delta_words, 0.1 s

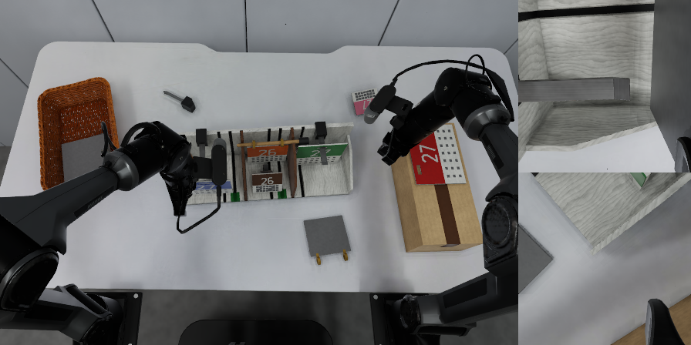R 278 705 339, -19 98 4, 59 9 80, 24. L -145 731 264, -1 99 11, 5 11 -99, 5. Camera 877, 1 93 37, 100 -1 0

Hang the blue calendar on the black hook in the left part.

R left 21 down 2 away 9 tipaway 2 ccw 12 tipleft 1 close 1 L left 2 down 4 away 5 tipnear 1 ccw 1 close 5
